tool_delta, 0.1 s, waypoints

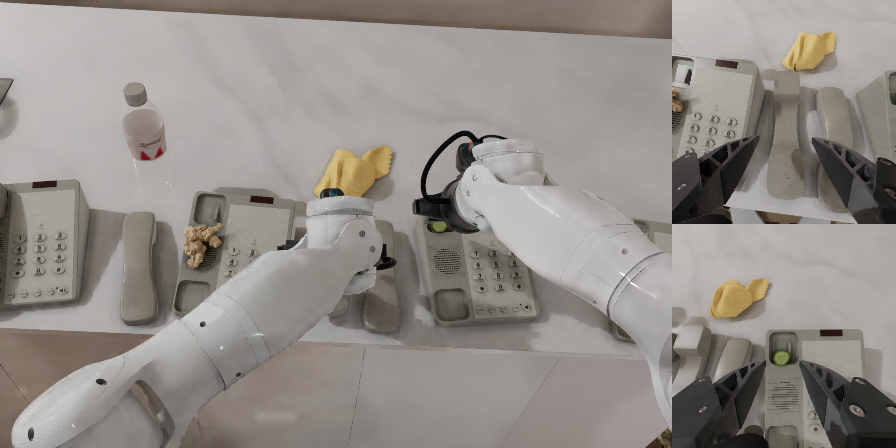R 209 751 642, -5 84 54, 100 0 9, 40. L 25 781 571, -3 84 55, 100 0 6, 62. Camera 862, 4 77 63, 100 -5 0

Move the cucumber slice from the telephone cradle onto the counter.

R500500501497500507501 L500499500500501500501
